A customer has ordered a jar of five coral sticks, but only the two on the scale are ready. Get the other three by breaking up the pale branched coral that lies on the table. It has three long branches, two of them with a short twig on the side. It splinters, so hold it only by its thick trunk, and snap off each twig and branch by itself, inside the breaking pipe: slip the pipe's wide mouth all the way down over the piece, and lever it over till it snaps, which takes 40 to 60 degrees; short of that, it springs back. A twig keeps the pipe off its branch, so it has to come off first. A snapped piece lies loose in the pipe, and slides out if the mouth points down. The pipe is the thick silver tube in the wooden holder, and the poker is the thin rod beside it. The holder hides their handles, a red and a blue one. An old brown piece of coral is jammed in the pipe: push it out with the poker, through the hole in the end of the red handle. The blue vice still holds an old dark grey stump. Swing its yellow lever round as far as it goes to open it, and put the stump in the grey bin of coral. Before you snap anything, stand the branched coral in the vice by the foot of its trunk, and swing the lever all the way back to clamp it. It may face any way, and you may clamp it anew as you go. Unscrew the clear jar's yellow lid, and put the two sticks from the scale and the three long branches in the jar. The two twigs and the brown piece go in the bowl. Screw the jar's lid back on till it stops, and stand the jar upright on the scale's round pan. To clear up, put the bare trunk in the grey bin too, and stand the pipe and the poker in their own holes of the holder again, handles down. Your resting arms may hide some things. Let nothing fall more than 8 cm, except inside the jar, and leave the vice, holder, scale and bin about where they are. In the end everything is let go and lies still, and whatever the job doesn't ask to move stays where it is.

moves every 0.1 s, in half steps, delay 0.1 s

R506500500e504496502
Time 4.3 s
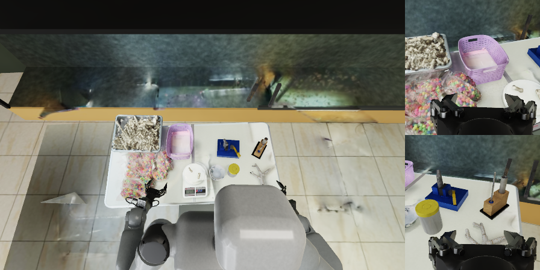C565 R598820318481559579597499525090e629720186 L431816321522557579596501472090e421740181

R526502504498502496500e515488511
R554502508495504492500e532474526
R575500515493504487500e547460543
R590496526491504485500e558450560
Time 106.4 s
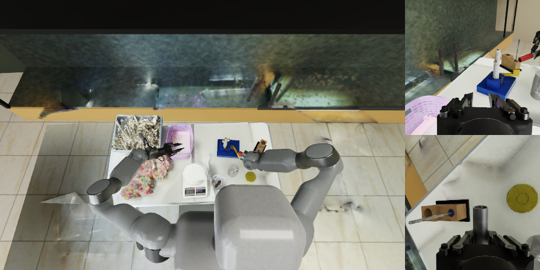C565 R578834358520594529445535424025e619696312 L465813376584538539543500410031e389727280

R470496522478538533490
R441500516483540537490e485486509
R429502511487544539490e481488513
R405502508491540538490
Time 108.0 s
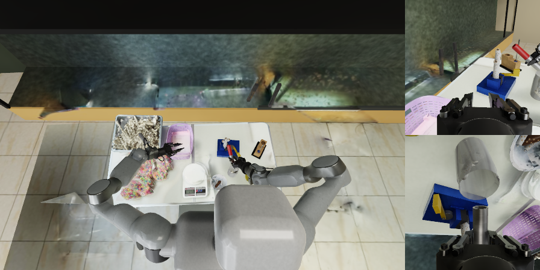C565 R541828361458564564411484457025e629707301 L465813376584538539543500410031e389727280

R511512481518502505490
R507506492510502503490e516532471
R502506494e518520475
R508500503
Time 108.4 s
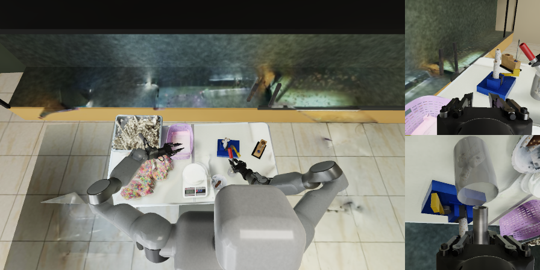C565 R542830358456555571412486456025e630714298 L465813376584538539543500410031e389727280

R506498502
hold
hold
hold
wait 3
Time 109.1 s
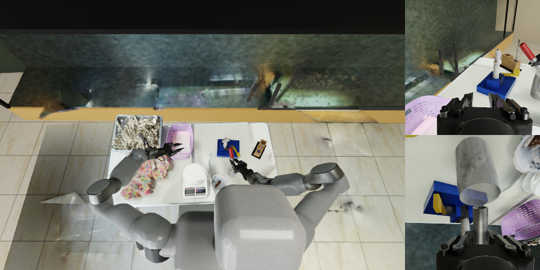C565 R543830358456555571411486456025e632714297 L465813376584538539543500410031e389727280

hold
R499482514494504506490
R500466528487510509490
R507460543498524524490
R511468543507534539490e517554455
R524496526503538540490e514576445
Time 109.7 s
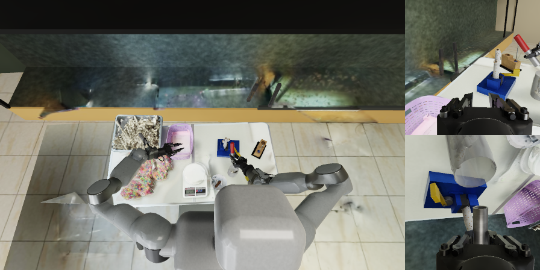C565 R543822365457550575410472467025e634714294 L465813376584538539543500410031e389727280

R534500526503542540490
R534496528499544540490
R542498527495546542490e509594392
R548494529491544542490
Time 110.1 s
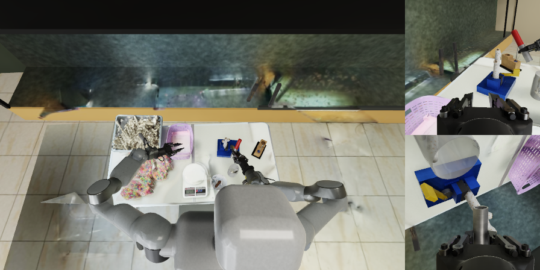C565 R548819372468537587416447491025e636731279 L465813376584538539543500410031e389727280

R550494529487544541490
R548486533485540543490
R542480535485538545490
R546478537483536543490e496522466
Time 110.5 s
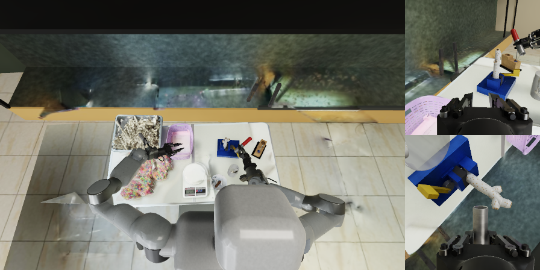C565 R559818379485538591437425521025e636741266 L465813376584538539543500410031e389727280

R546476537481534545490e498518466
R550478533479530547490
R552478536477528547490
R560476538479526545490
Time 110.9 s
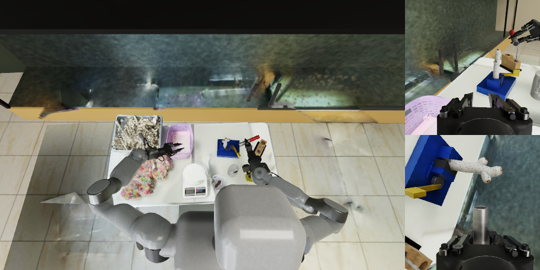C565 R567815385491547588467415542025e637743261 L465813376584538539543500410031e389727280

R560476536481522547490
R564484532481520549490e512492477
R568488533483520549490e509492481
R566494528485520551490
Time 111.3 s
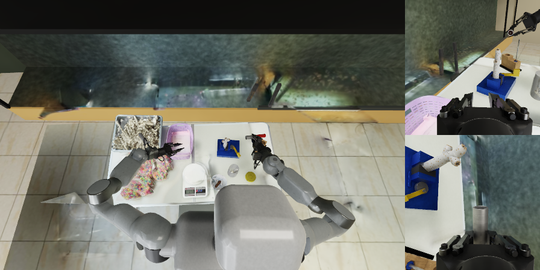C565 R577811392486557581505419558025e639741258 L465813376584538539543500410031e389727280

R565498524486518553490
R561502522488516553490
R561508518490516553490
R555514514494516554490
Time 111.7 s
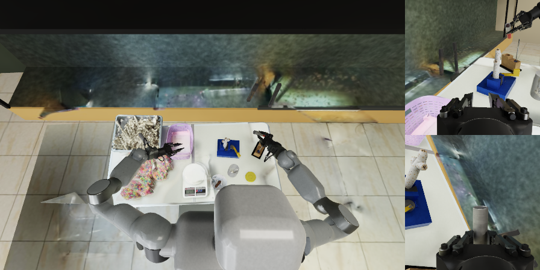C565 R588809397470556577546438563025e640740255 L465813376584538539543500410031e389727280

R547520511496518556490
R540528505500518556490e482526495
R534530504502520554490e478532497
R530540498505522552490
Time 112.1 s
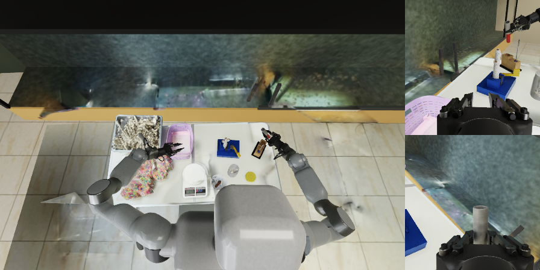C565 R596810400459543581571459557025e638744253 L465813376584538539543500410031e389727280

R522540495506522555490
R517546491507524551490
R513542493509524545490
R501534492506518532490
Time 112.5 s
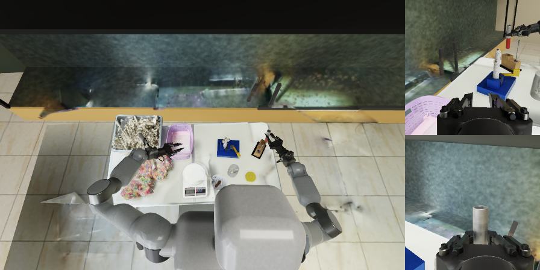C565 R603815400461523589589487543025e630754251 L465813376584538539543500410031e389727280

R498528494503514522490
R496510498503506512490
R496506500
hold
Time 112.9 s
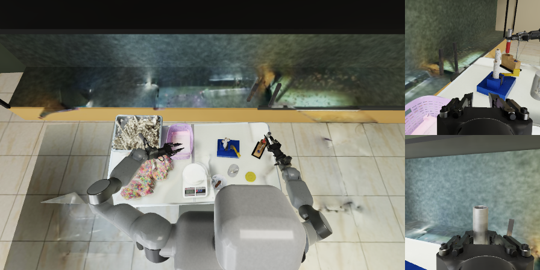C565 R603820399466514593594501534025e623760250 L465813376584538539543500410031e389727280

R498496502
R496496502
R496496502
R496496502
R496496502
R496498500
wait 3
R498510498
R496522496
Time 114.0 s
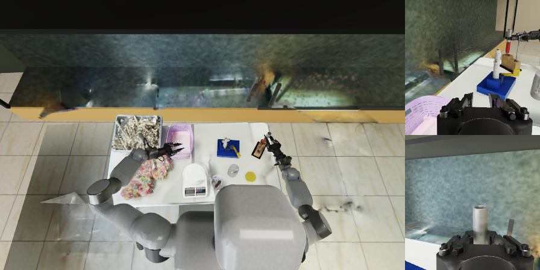C565 R603820399466513593594501534025e623761251 L465813376584538539543500410031e389727280

R498532496
R498534498
R498548500
R498562502
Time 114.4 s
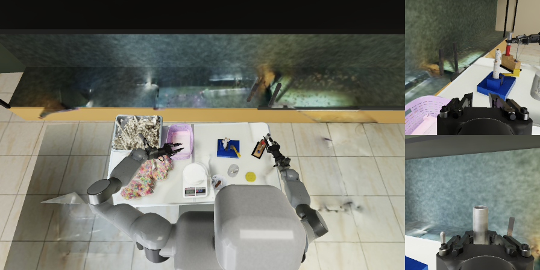C565 R603826398466513593594501534025e619763253 L465813376584538539543500410031e389727280

R498568502
R498562502
R498550502
R498540502
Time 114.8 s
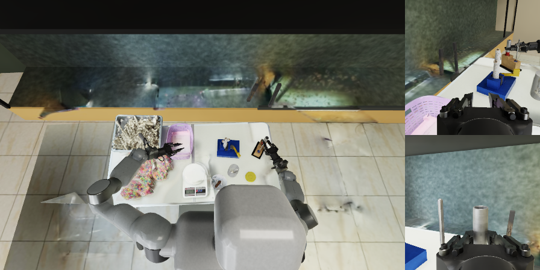C565 R603837398466513593594501534025e612766261 L465813376584538539543500410031e389727280

R498522502
R500508502
R498502502500500500515
R500502500500500500515
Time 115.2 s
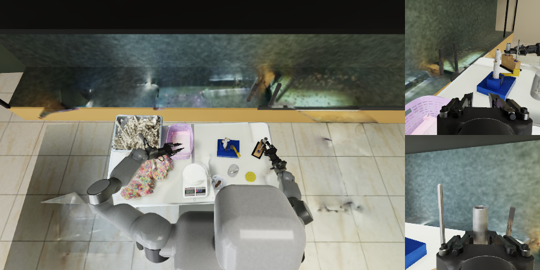C565 R603841399466513593594501534025e609767265 L465813376584538539543500410031e389727280

R500502500498500500513
R500504498
hold
R502506496
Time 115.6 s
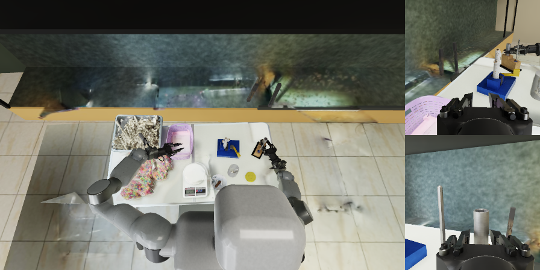C565 R603840399466513593594502534038e609767264 L465813376584538539543500410031e389727280

R502504498
R504504498
R502504498
R502504496
R502506496
R504506496
R504506498
R502504498
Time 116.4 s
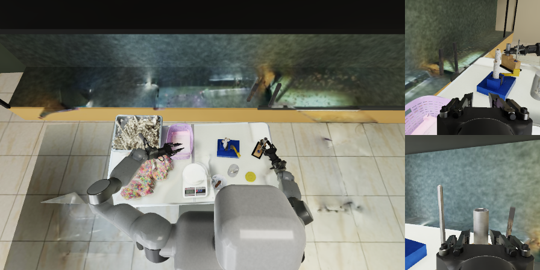C565 R603840399466513593594502534038e609767264 L465813376584538539543500410031e389727280

hold
R500504498
hold
R500504498
R500504498
R500504498
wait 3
R512492475 L508504495
R519482451 L519508491
R529474428 L535516480498500502500
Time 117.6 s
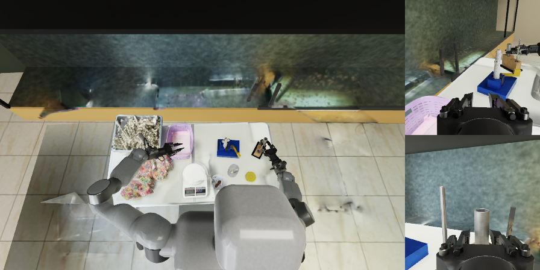C565 R603840398466513593594502534038e610767263 L465814376584538540543500410031e389727280

R532470418 L546520475
R516482413484484505500 L560522466498504502500
R498498412467470510500 L565526464498504504500
R495496431463466512500 L571526465498504504500
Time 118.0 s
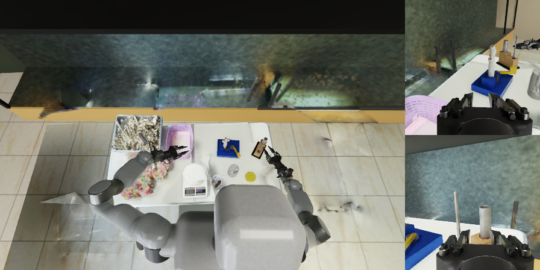C565 R606837380459520589591509540038e623761246 L474818371583540540543501410031e389728279

R488502445461464511500 L569526463498502504500
R479502452457464509500 L569526463498502504512e510526495
R479500458456466505500 L569526461496504502512e512528495
R468496462456468499510 L568524466498502502518
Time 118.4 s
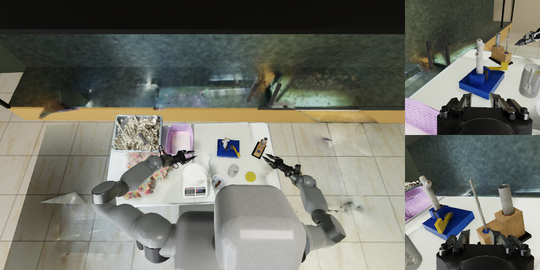C565 R601840367436541565577532556038e633751247 L487824365582544538542501409038e391732280

R460498461456470491510 L566524468498502504512
R451494461459470483519 L569526463498502502517
R448492462460470475514 L567526462498502502512
R446492466468468468520 L565528460496504504517
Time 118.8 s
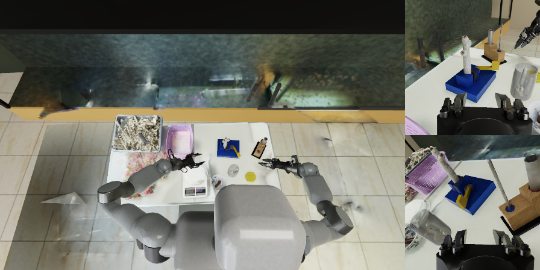C565 R593842356430564532568546557055e637744255 L499829359581546537541501409058e395737281

R446494472476466462514 L567526464498504504512
R450498473487464459519e507468553 L566526466498502504517e526536498
R451500477493460459513e502468556 L567528462498502504512e526538496
R464508474499456460515 L566524466498502502513
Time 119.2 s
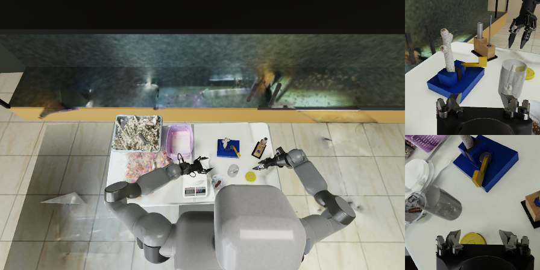C565 R584844348448585504566537565077e639738264 L512835352579550535540501408078e400742282

R467510480505456462509 L566524466498502502508
R470516476506454466505 L563526464498502504500
R486516475508450464500 L563528462
R493520482512450469500 L558522468498502502500
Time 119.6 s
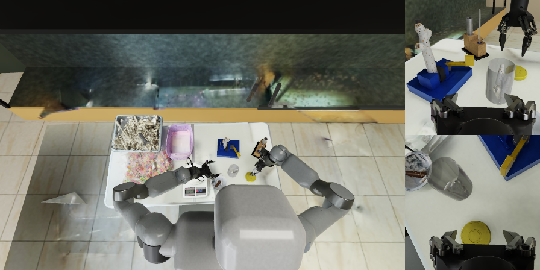C565 R580849342474596494550519585088e638730277 L525840346579552534539501408089e406748283

R489522477512446473500 L550524471496502504500
R493526478511450479500 L535520480e524526494
R492526475509454483500 L531518482e523526489
R495520482507466488500e488486527 L521514487500500502500
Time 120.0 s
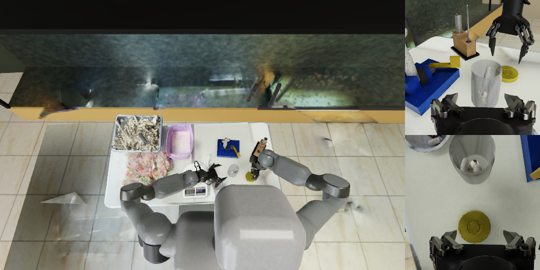C565 R581854338495600498519503598088e636725285 L535844341578553532538500407089e411753284

R491514485504476494500e490484525 L516510493
R496504496502488496500 L508506497
R494500500 L502504498
R494498502 L498504498
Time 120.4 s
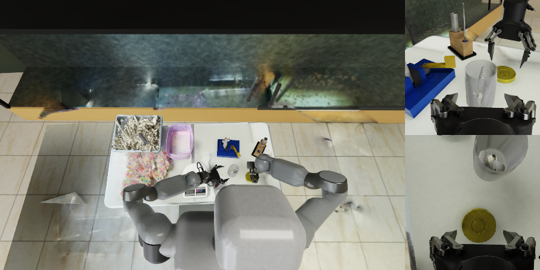C565 R581857336500600500505500600088e635723289 L538845340578554532538500407089e414755283

R496500500
R496500500
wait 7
R500514500 L518514507
R500526500 L535526516
R502536496 L549532517
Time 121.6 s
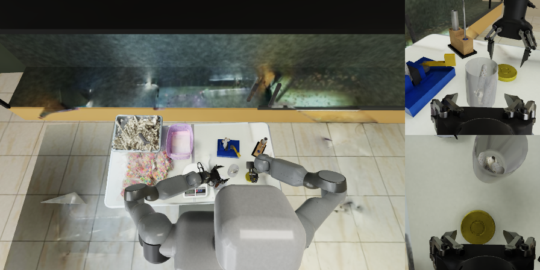C565 R580857336500600501505499600088e634723289 L538847340577554532538500408089e415756283

R502538496 L547534519
R500536494 L539532519
R500532494e485506515 L533528516
R500518496e489498513 L517518511
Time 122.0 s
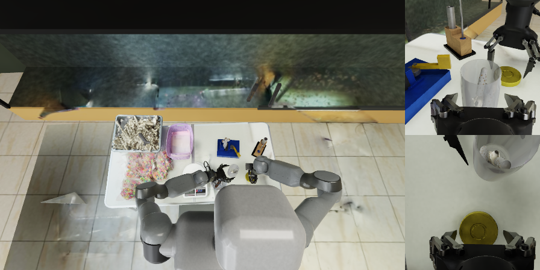C565 R580865336500600501505499600088e632727290 L549853344578554532538500407089e426761287

R504504502 L506506502
R502500506500500500460 L498500500498500500460
R502500502500500500460 L500500500498500500460
R502500500500500500460 L500498500500500500460
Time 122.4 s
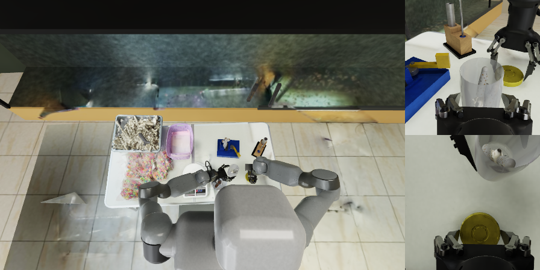C565 R580866335500600500504500600078e631727292 L550855345578554532538500407078e429762287

R502500500500500500460 L500498502500500500460
R502500500500500500460 L500498502500500500460
R502500500500500500460 L500498502500500500460
hold
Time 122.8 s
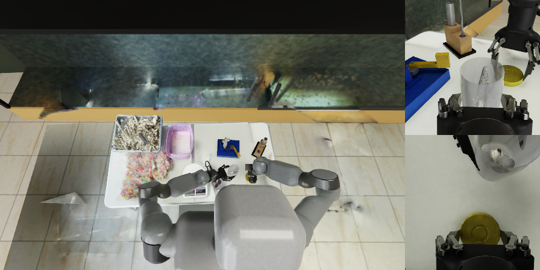C565 R580866335500600500504500600075e631726292 L550855345578555532538500407071e429762287

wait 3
R500472500
R500444500
R484410505494496502490
R472388504490492503490
R461374515490486505490e504418530
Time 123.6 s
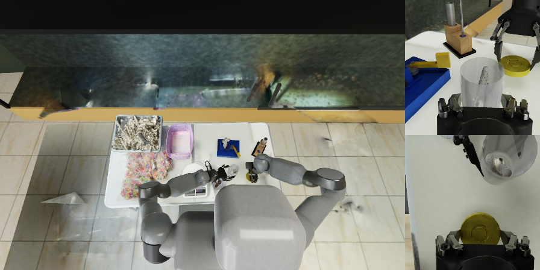C565 R578854334500600496502504600075e633720292 L550855345577555532538500407071e429762287

R459372515490482505490e498414536
R436396532500476500490
R407422540510474499490
R392474531512478499490
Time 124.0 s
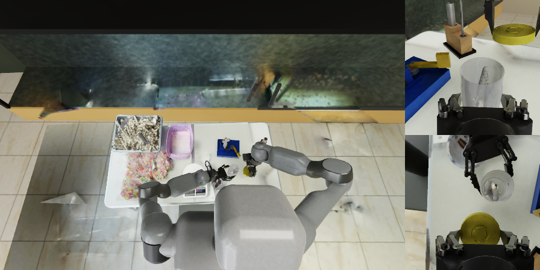C565 R568832337499600492489508599075e631707299 L550855345577555532538500407071e429762287

R394512529512484499490e421484577
R419524517508490501490e423476571
R449518515506490496490
R477508511504496498490
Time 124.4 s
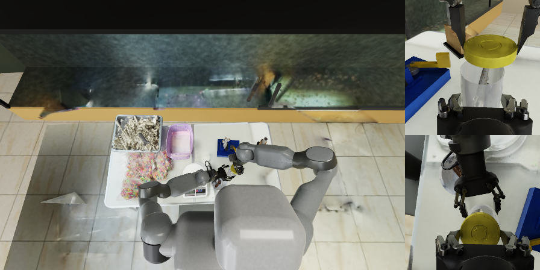C565 R550833342499600499480501598075e620704311 L550855345577555532538500407071e429762287

R490504503
hold
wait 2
R500512498
R502524498
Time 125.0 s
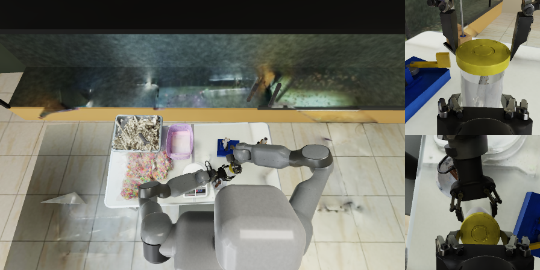C565 R548834343500600500479500598075e616704313 L550855345577555532538500407071e429762287

R500528496
R500528498e477494516
R498526498e473488520
R502522500
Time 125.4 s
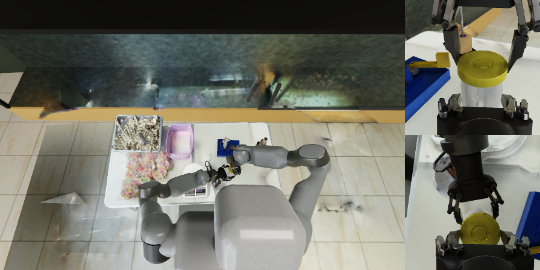C565 R548840343499600500479500598075e615705314 L550855345578555532538500407071e429762287

R502512500
R502506498
hold
hold
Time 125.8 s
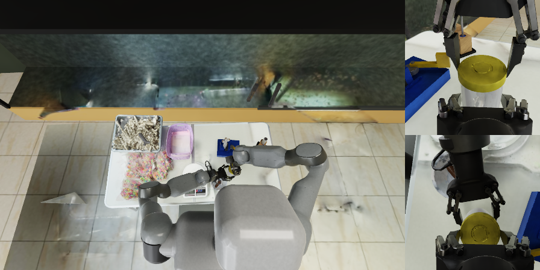C565 R548841343500600500479500598075e612705316 L550855345577555532538500407071e429762287

R502502500500512498490
R500502500500526498490
R500502500500540500490
R502500500500546500490
R504500500500548498490e452452527
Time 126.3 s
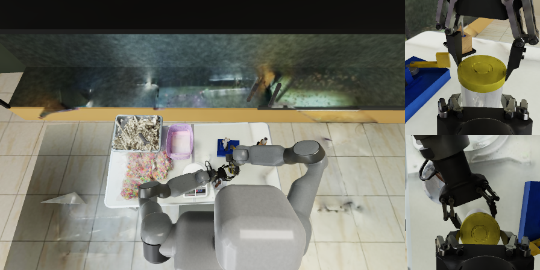C565 R548841343500600500498500600075e610701318 L550855345577555532538500407071e429762287

R500500500500500500490
R500500500500500500490
R498500498500510500490
R498500498500508502490
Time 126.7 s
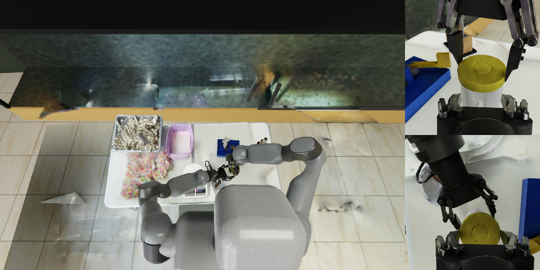C565 R548842343499600500505500600075e606698320 L550855345577555532538500408071e429762287

hold
Re513516491
R498500498500512500490
R498500498498524500490e485484509
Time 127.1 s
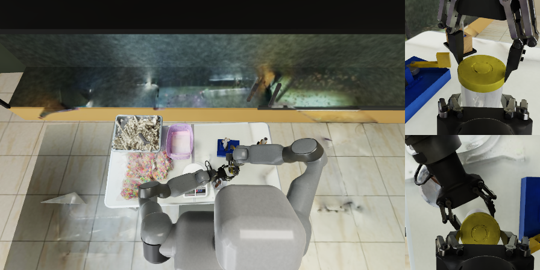C565 R548842343499600501509500600075e608699319 L550855345577555532538500408071e429762287

R500500498498530500490
R500500500500534500490
R500500500500536500490e485486507
R500498498500536500490e487488507
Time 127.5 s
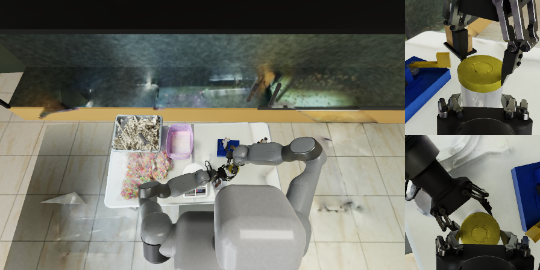C565 R548842343498600500532500595075e606697320 L550855345577555532538500408071e429762287

R500498500500534498490
R500500498498534500490
R498498500498536502490
R500496500500538500490e485484507
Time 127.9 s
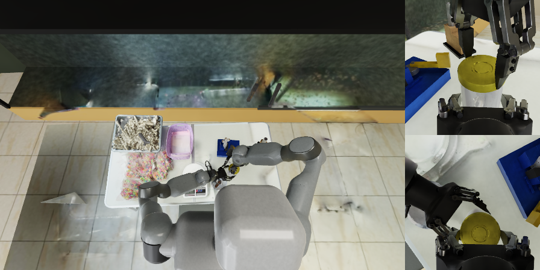C565 R548842343499600500556500583075e605697320 L550855345577555532538500407071e429762287

R498496500500538500490e475472512
R500494500500534498490
R500494500500534500490
R498496500500536500490e485484507
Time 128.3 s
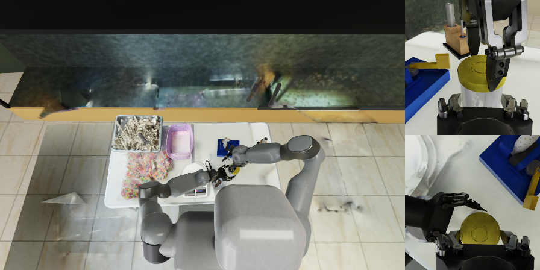C565 R548841344500600500577500564075e604695321 L550855345578554532538500407071e429762287

R498498500500536500490e481480509
R498496502500534500490
R498496500500536500490
R498498500500536500490
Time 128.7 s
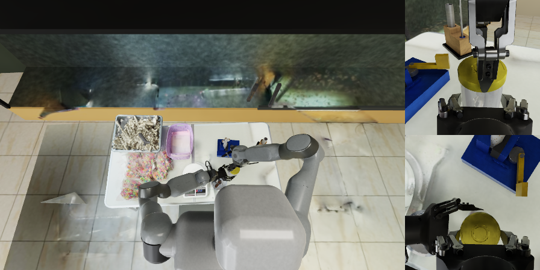C565 R548841344500600500591500541075e602694322 L551855345578554532538500407071e429762287

R498498500500536502490e506504498
R498498500498538502490e512510495
R498498500498538500490
R496498502500538502490
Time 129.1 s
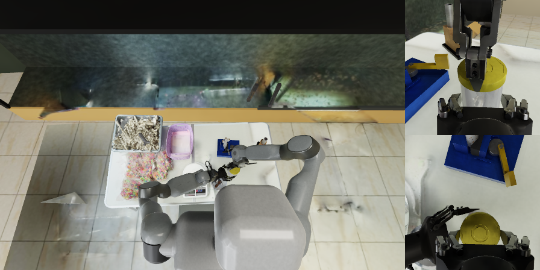C565 R549841344500600500599500516075e604696321 L551855344578554531537500407071e429762287

R496498502500530502490e531532482
R498498500500524502490e536538478
R496500500500516502490
R496498500500506502490
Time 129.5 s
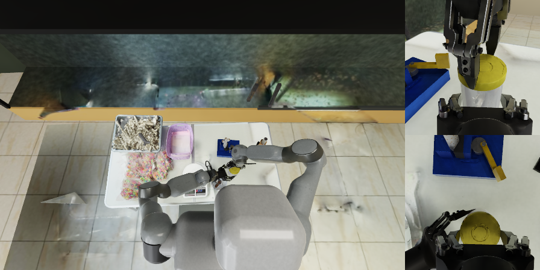C565 R549841344501600500600499497074e608701318 L550855345578555532538500407070e429762287

hold
hold
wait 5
R498500500500500500516
R498500500500500500516
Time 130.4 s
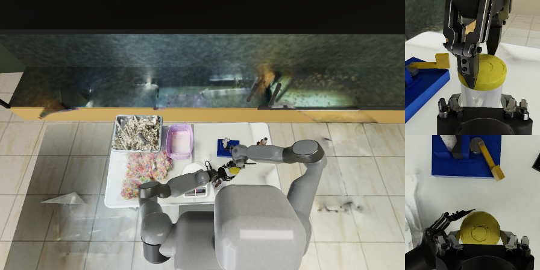C565 R549841344500600500600500495074e609702318 L550855345578554532538500407070e429762287

R498500500500500500514
L508496495
L508496495
L508496495
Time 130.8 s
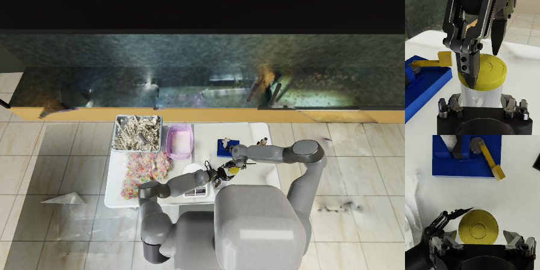C565 R548841344500600500600500495089e610701318 L549855345577555532539500408070e429762287

L508496495
L508496495
L508496495
R502470504 L508496495
R501442508504498500500 L506496496
R508448559526490504460e544488475 L500472498
R519472604544482503460e546504471 L498448498
R524524594542484503460 L470416502502496500490
